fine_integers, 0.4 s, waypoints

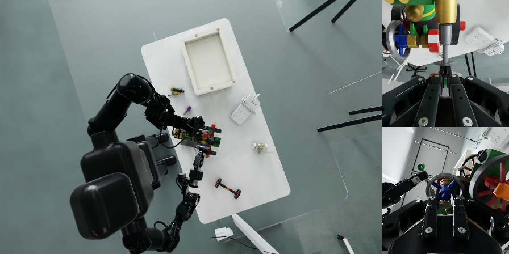R 367 -5 197, 52 86 1, 23 -13 -96, 24. L 415 85 263, 57 -36 -74, 53 85 -1, 7. Camera 334 84 1414, 1 4 -100, 95 -32 0
36655,-546,19706,-15863,2174,-6368,2410,41513,8474,26258,6559,23232,-2656,746

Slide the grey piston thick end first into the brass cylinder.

36653,-503,19799,-15858,2177,-6359,2048,41197,8792,25858,6545,23204,-2650,0
